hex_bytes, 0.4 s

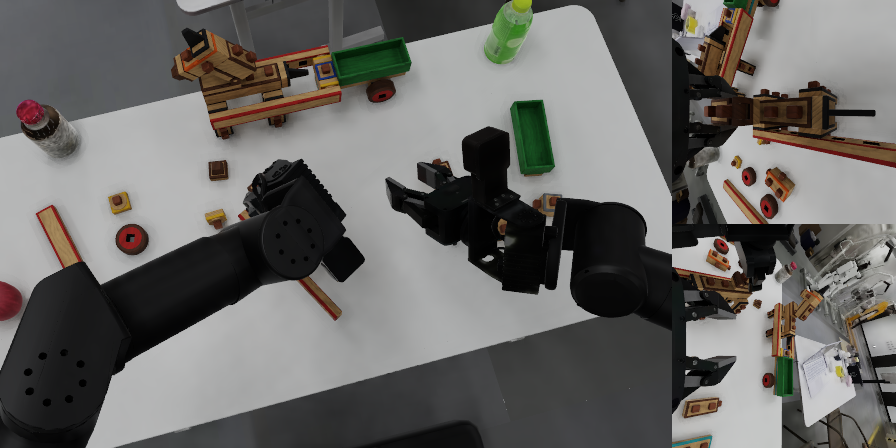R 100 818 298, -55 56 61, 82 26 50, 49. L -106 886 306, -34 87 37, -72 1 -69, 31. Camera 1045, 0 96 28, 100 0 0

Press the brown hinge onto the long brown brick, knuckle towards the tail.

80080080080080080088481580681A80081281EFFF
